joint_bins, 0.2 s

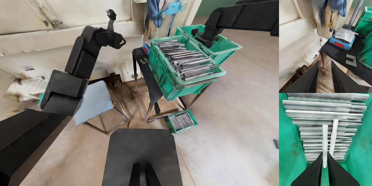R joints -98 38 117 -60 -106 4 77, 675 -326 57, -6 -2 -100, 38 -92 0, 11. L joints 43 -23 -23 86 43 -11 -57, 715 134 106, 72 -51 -47, -58 -81 0, 30. Torso joints 160. Base. Camera 219 29 352, 50 0 -86, 1 -100 1

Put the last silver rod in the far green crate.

128 128 128 129 128 128 128 0 128 128 128 128 128 128 128 76 128 128 128 128
